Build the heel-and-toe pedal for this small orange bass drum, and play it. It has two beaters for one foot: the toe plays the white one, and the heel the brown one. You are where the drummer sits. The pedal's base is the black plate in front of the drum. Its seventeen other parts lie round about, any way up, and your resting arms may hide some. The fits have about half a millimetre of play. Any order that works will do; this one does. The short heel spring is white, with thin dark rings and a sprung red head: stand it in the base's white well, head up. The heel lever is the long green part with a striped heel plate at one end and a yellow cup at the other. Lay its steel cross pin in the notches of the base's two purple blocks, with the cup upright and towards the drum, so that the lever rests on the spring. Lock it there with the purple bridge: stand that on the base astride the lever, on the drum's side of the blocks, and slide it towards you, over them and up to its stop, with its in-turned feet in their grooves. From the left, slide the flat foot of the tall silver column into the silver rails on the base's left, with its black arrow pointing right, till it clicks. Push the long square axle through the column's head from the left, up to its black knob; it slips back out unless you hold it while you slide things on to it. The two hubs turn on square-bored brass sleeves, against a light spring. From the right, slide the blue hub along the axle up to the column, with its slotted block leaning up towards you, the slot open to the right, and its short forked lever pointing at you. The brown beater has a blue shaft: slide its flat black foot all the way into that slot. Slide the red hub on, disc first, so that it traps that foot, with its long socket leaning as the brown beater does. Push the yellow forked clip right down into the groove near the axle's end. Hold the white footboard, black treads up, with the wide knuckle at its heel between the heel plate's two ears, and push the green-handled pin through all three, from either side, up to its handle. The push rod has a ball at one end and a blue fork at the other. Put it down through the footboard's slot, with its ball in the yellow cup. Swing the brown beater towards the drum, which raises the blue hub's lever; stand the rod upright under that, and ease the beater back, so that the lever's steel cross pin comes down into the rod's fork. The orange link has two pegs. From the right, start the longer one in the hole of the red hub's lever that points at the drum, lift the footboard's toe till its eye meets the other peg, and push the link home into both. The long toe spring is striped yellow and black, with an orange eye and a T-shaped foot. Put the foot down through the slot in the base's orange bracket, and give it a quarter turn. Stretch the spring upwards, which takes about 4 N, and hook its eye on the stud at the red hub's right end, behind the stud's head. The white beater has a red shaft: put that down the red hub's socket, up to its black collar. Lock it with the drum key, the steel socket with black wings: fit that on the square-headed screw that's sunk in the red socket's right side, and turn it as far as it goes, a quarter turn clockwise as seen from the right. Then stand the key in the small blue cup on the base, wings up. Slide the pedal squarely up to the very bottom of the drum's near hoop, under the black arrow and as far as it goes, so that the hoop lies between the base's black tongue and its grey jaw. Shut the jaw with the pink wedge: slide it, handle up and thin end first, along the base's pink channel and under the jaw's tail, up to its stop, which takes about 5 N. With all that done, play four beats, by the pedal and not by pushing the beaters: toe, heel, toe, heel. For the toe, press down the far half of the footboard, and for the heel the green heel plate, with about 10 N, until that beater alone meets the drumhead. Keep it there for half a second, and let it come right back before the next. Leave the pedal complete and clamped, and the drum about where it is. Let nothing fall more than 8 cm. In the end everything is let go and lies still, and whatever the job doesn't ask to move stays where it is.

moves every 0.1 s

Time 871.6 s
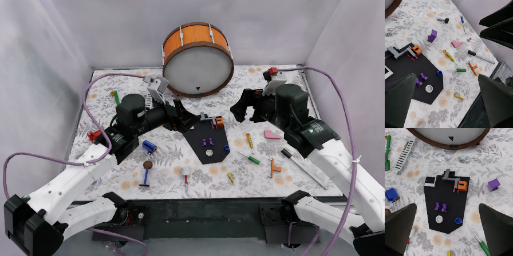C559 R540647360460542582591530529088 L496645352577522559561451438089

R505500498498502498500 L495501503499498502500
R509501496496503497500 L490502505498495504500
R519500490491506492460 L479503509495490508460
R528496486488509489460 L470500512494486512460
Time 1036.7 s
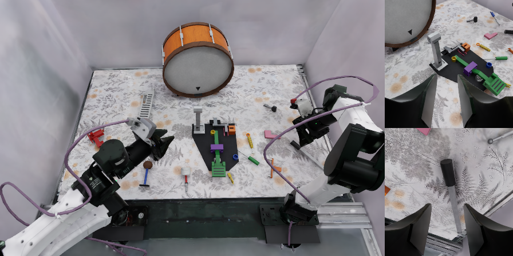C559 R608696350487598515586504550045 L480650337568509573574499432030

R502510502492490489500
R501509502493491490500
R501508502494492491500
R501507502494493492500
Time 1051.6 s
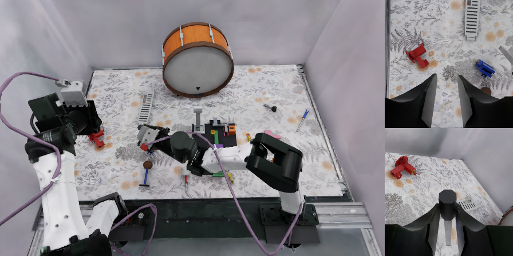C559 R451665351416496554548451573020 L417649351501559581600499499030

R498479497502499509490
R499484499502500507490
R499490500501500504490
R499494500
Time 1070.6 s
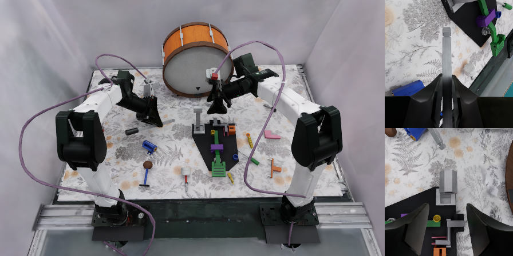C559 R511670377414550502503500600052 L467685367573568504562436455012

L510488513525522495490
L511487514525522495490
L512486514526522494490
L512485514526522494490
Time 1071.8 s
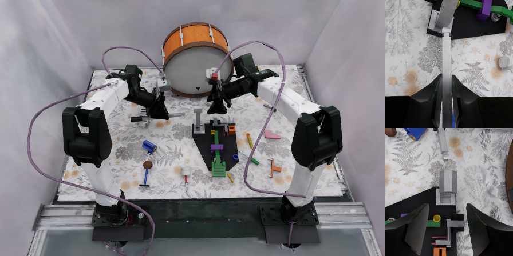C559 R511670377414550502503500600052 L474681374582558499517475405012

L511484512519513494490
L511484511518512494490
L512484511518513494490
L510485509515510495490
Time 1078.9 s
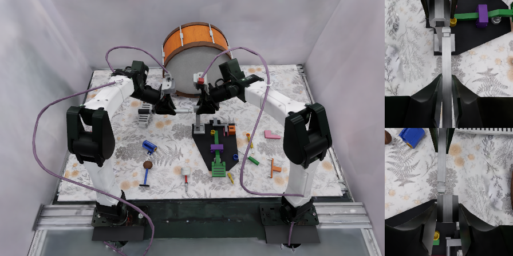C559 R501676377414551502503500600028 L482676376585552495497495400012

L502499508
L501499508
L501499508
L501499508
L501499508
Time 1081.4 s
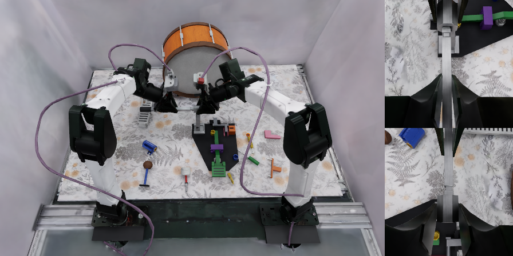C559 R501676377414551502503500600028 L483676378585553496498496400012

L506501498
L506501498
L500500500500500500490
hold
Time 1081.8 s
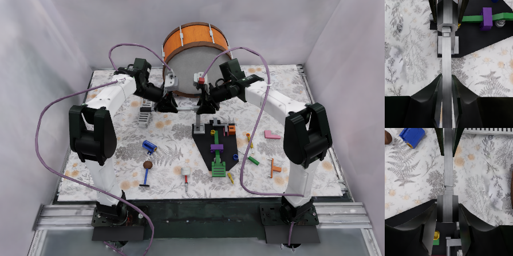C559 R501675377414551502503501600028 L484676378585553496499495400012

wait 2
L501500499
L502500499
L502499499
L503498498502501500490
L504498498
L504498497503502499490
L504498497503502499490
L504498496503502499490
L504499496
L504500496
L504501497
L504501498
L504500499
L503500500
L503499500
L503498500
L504497499
L504497499
L504497498
L504497497
L504498496
L504498495
L504499495
L504500495
L504501496
L504501497
L504501497
L504501498
L504500498
L503500498
L504499498
L504499498
L504499498
L504499498
L504499498
L503499498
L503499498
L503499498
L503499498
L502499498
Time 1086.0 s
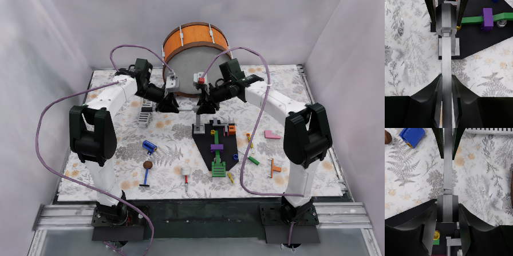C559 R501676377414551502503501600028 L485676378585552496496499400012

hold
L494499499497498500490
L494499498497498500490
L495499497497498500490
L496499497497498500490
L496499497497498500490
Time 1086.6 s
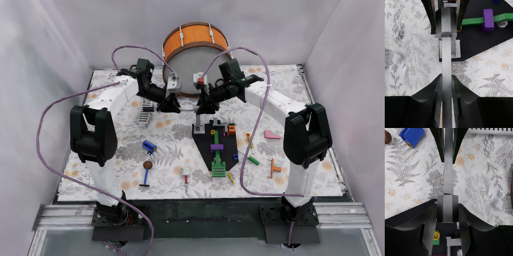C559 R501676377414551502503500600028 L486676378585552496495500400012

L496499498
L497499498
L498499499
hold
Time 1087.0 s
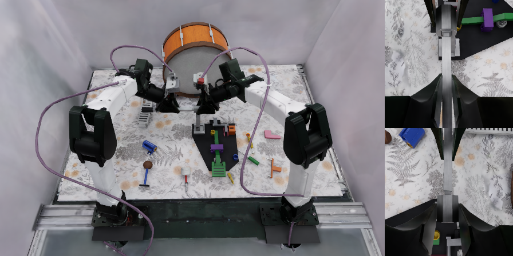C559 R501676377414551502503500600028 L485676378585552496497498400012

hold
hold
hold
L503500499500500500509
L504500499
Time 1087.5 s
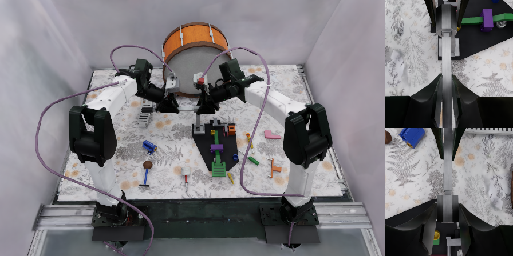C559 R501676377414551502503500600028 L485676378585552496497498400012

L507500499
L510499499
L511499499
L512499500
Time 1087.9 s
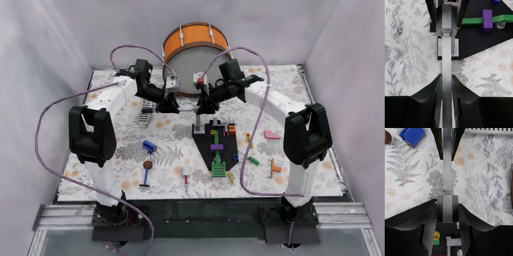C559 R501676377414551502503500600028 L485676377585552497499496400013

L515499500
L516499500
L519499500503502500500
L521499501504503499500
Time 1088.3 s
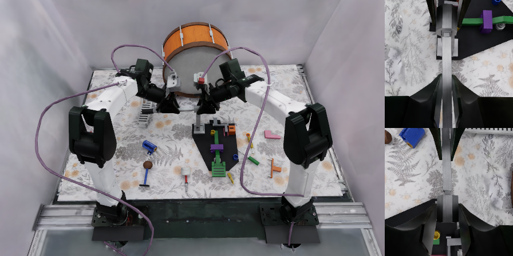C559 R501675377414551502503501600028 L485676377585553497500494400013

L522499501504503499500
L525498501505504498500
L527496501505504498500
L528495501506504497500
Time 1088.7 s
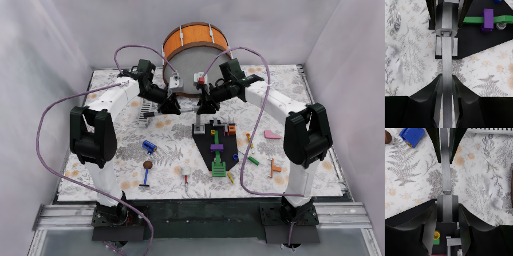C559 R501675377414551502503501600028 L486677377583556498502493400013

L500500500500500500509
L500500500500500500500
hold
L504499499
L505499499
L506499499501502500500
L506498499502503500500
L505497500502503500500
L505497501503503501500
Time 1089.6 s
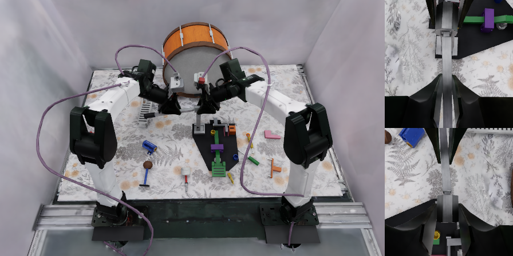C559 R501676377414551502503501600028 L487678377583556498503493400013

L506496501503504501500
L507495501503504501500
L508495502504504501500
L509495502504505501500
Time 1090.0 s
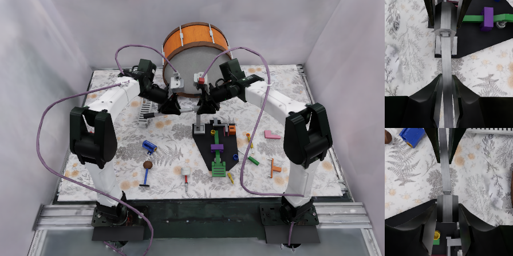C559 R501676377414551502503501600028 L486677377582557498502494400013

L509495503504505501500
L510494503504505501500
L511495504504505501500
L511497504504505501500
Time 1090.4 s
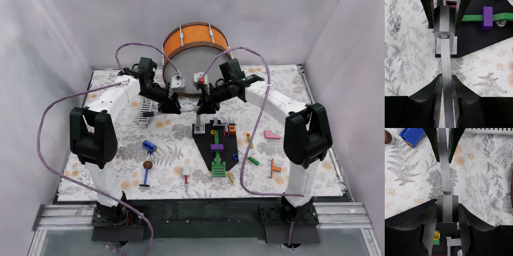C559 R501676377414551502503501600028 L487676377581559498500495400014

L511498504504506501500
L511499504504505500500
L511500503503505500500
L510503503502504500500
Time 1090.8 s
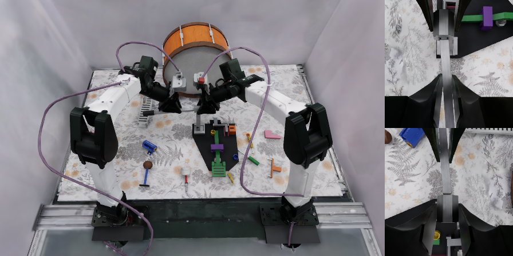C559 R501676377414551502503501600028 L487675377580559497499497400014

L510503502502504500500
L510504503502504500500
L509505504502504500500
L509505505502504500500
L509505506502504500500
L509504506502503500500
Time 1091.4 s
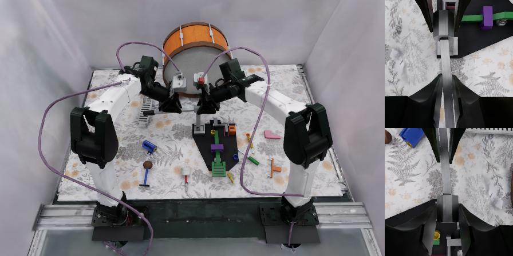C559 R501676377414551502503501600028 L487675377580559497498498400014

L508503506502503500500
L508502505502503500500
L508501505501503500500
L508502504501503500500
L508502504502503500500
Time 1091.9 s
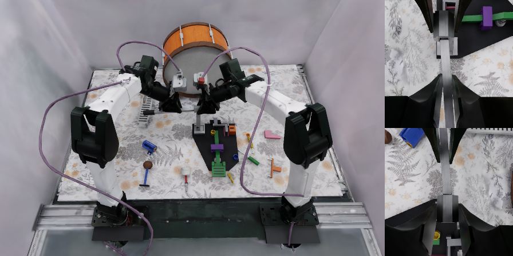C559 R501676377414551502503501600028 L487675377580559497498497400014

L508503504502503500500
L508504504502503500500
L508504504502503500500
L507504504502503500500
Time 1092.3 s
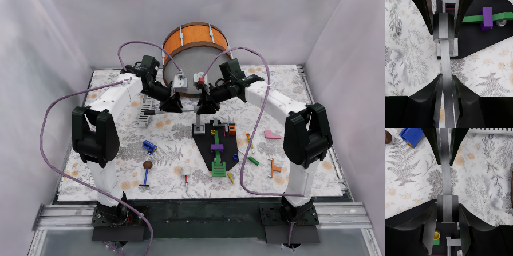C559 R501676377414551502503501600028 L488675377580560496497498400013

L505503503
L504502501
L503502501
L502501500
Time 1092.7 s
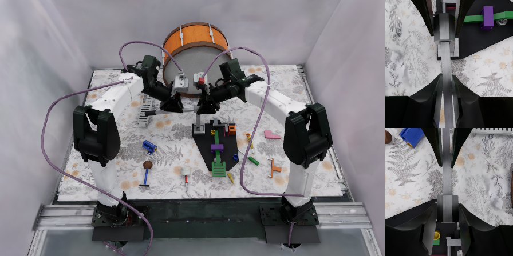C559 R501676377414551502503501600028 L489675377580560495495499400013

L502501500
L502501500
L502501500
L502501500
L502501500
L503500500
L502498499500501501500
L501497499500502503500
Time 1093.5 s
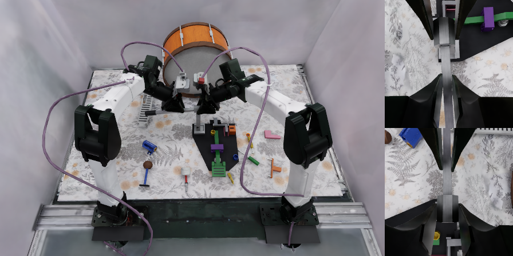C559 R501676377414551502503501600028 L490675377580560495494500400013

L500497499499502504500
L499497499499501504500
L497498498499500503500
L495498498
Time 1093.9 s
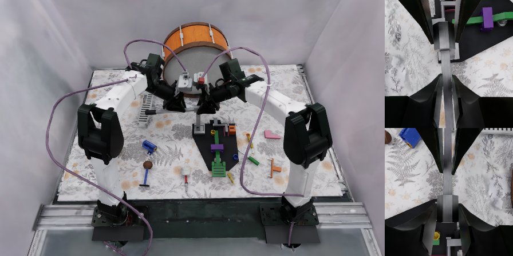C559 R501676377414551502503501600028 L491675378579561493492499400013

L495498498
L495498498
L496498499
L496498499
L496498499
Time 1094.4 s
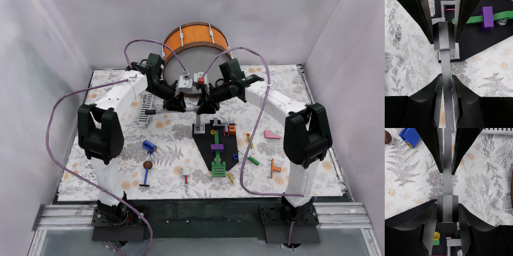C559 R501676377414551502503501600028 L491675378578562493491499400013

L496498499
L496498499
L497498499
L497498499
L497499500
L497499500
L497499500
L498499499
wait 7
L501499499500501500500
L502499499501501499500
L502499499
L503498499
L502498499
L502498500
L502498500
L502498500
L502498500
L502498500
L502498500
L502498500
L502498500
L501498500
L501498500
L501499500
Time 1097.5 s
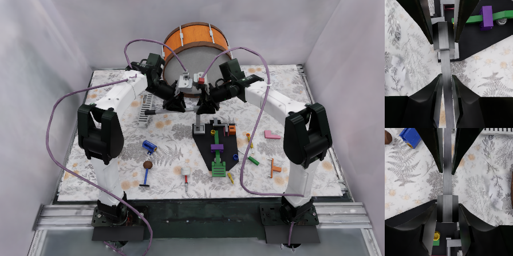C559 R501676377414551502503501600028 L491675377578562493491499400013

L501500499
L502500499
L502502499
L502502500
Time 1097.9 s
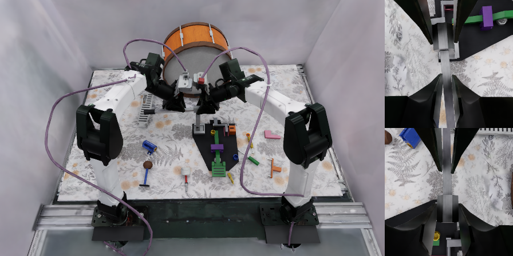C559 R501676377414551502503501600028 L491674377578562494491501400014

L502503500
L502503500
L502503500
L502503500
L502503500
L502502500
L502502499
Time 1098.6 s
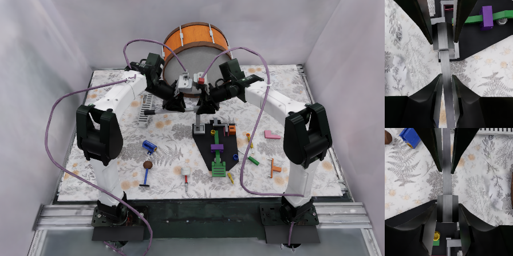C559 R501676377414551502503501600028 L491674377578562494491501400014

L502502499
L502502499
L502502499
L501501499
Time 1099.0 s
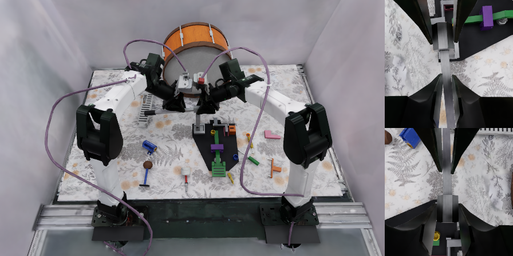C559 R501676377414551502503501600028 L491674377578562494491501400014

L501501499
L501501499
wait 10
L501500499500501499500
L501499499
L502499499501502499500
L502499499
L502499499
L502499499
L502499499
L502499499
L502499499
L502499499
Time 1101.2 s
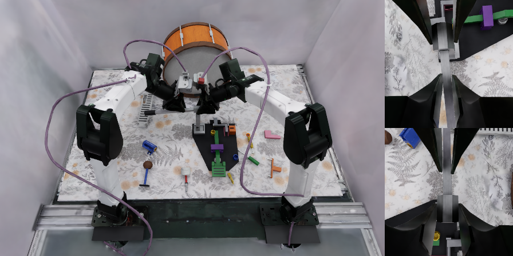C559 R501676377414551502503501600028 L491674377578562494491501400014

L502499499
L502499499
hold
hold
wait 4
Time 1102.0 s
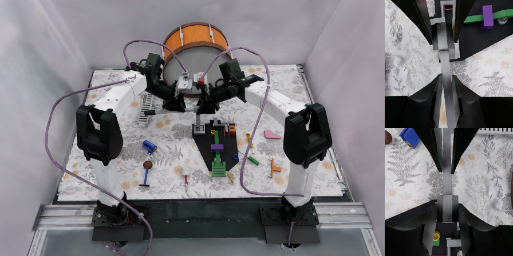C559 R501676377414551502503501600028 L491674377578562494490502400014

L501499500500500499490
hold
hold
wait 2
L501499499499500499514
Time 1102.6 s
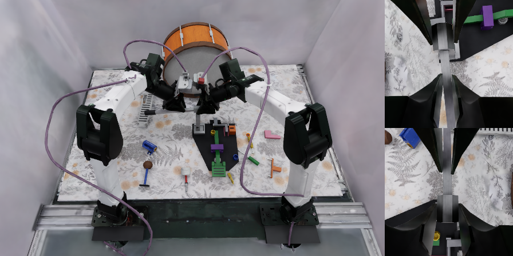C559 R501676377414551502503501600028 L491674377578562494490502400014

L501499499499500500513
L500499499499500500511
L492505505501498505500
L491506506501497506500
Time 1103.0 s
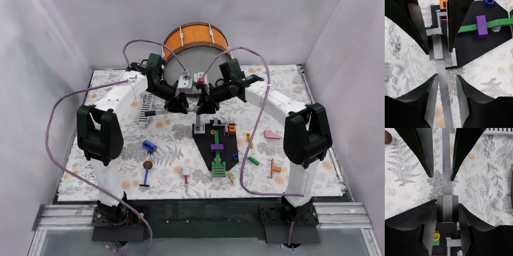C559 R501676377414551502503501600028 L494672376581557490487501401026

L491506506501497506500
L486507506502497505500
L482507506503498505500
L474508506503498505500
L468508505502498505500
L460509504501497505500
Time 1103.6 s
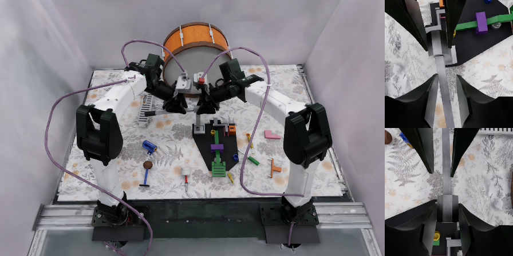C559 R501676377414551502503501600028 L491673375581558490486502401026

L459508504501497505500
L466507504502498504500
L471506503502499504500
L475505503503499503500
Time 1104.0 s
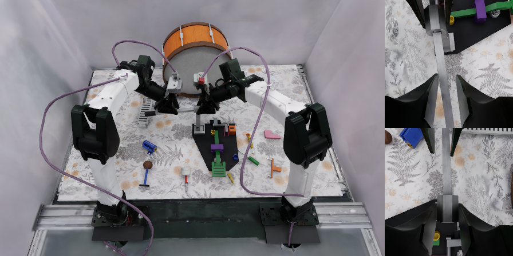C559 R501676377414551502503501600028 L484674376580559490488501401026

L476505504503499503500
L477504505503498503500
L478504505502498503500
L479504505502498503500
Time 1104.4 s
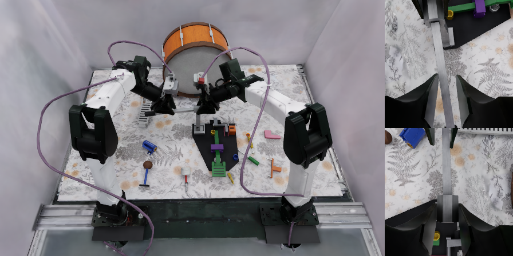C559 R501676377414551502503501600028 L481674376580559490487501401026

L479504505502498503500
L480504505502498503500
L483503506503498502500
L486503506502498502500
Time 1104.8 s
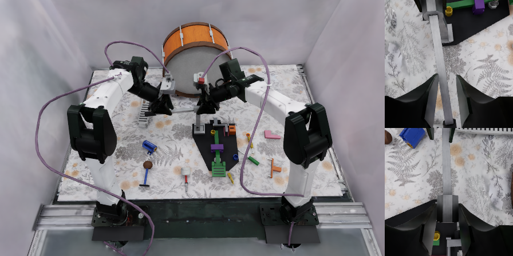C559 R501676377414551502503501600028 L478674375580559490487501401026

L487503506502498502500
L488503506502498502500
L488503506502498502500
L489503505502498502500
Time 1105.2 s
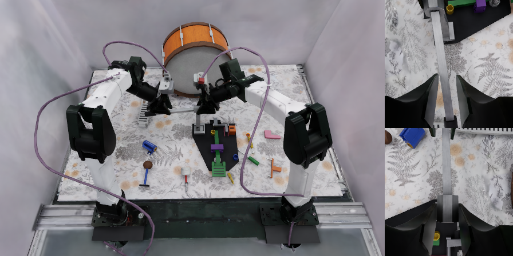C559 R501676377414551502503501600028 L477674376580559491488501401026

L493503504502499502500
L496503502
L498503501
L498503501
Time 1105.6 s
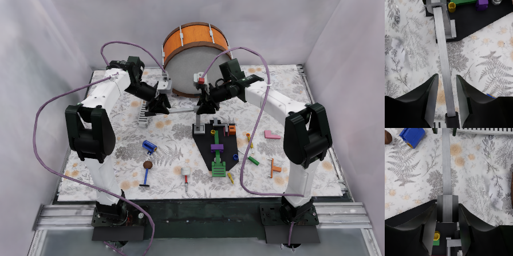C559 R501676377414551502503501600028 L476674377580560492489502401026

L499503500
L499502500
hold
hold
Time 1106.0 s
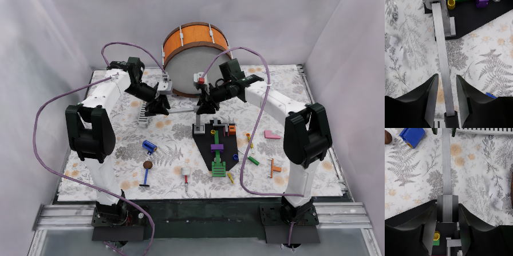C559 R501676377414551502503501600028 L475675376579561492489502401026

hold
hold
hold
L501498500
L501498500
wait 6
L501498500500500500495
L501498500500500500495
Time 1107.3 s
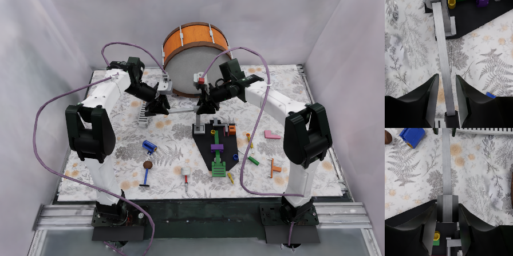C559 R501676377414551502503501600028 L475675377579561492489502401023

L500499500500500500495
L500499501500500500495
L500498501501500500495
L501499501501500500495
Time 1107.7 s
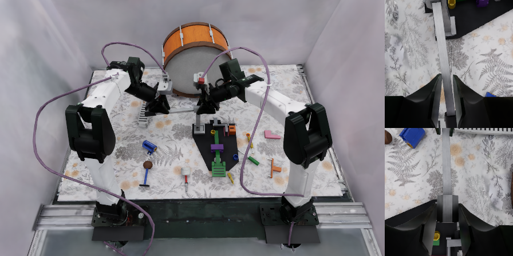C559 R501676377414551502503501600028 L475675377579561492489502401016

L500499501500500500495
L500499501500500500495
L500499501500500500495
L500499500500500500495
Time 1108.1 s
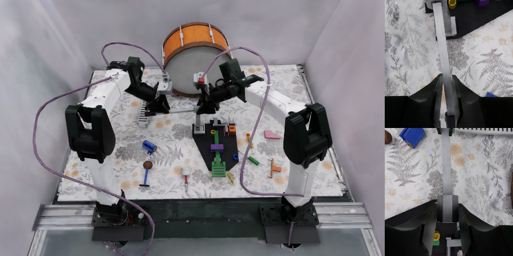C559 R501676377414551502503501600028 L475675377579561493489502401014

L500499500500500500495
L500499500500500500509
hold
hold
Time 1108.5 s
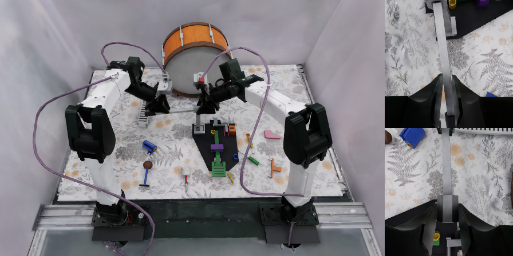C559 R501676377414551502503501600028 L475675377579561493489503401013

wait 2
L501499500
L502498500501502500500
L502498500500502501500
L501498500500502502500
L501501500499502503500
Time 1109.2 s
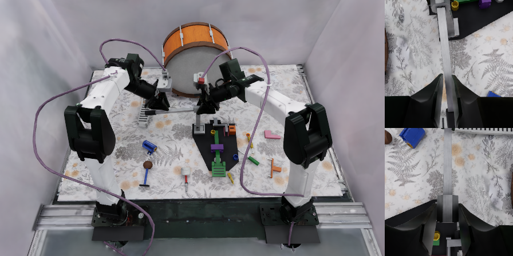C559 R501676377414551502503501600028 L475672378579561494489505401012

L501505498497502504500
L503508498497502504500
L504511498496502504500
L506514498496501503500
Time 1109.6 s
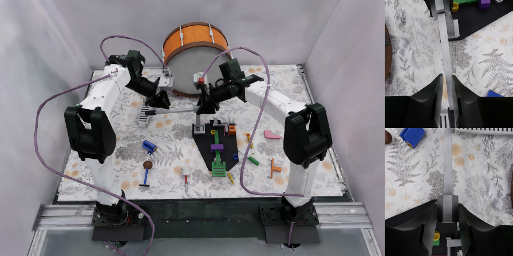C559 R501676377414551502503501600028 L476670378578563494487506401012

L508515499496501503500
L507515499495500502500
L508515501496500502500
L508514502496499501500
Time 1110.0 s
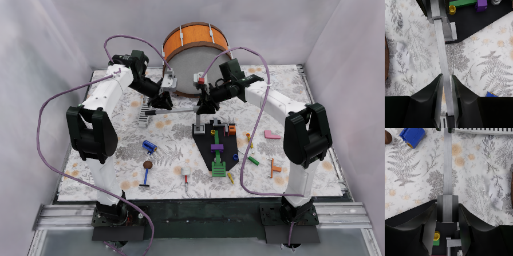C559 R501676377414551502503501600028 L479670376577564492485505401012

L508514503496499501500
L509514503497499501500
L509514503497499501500
L508514504497499501500
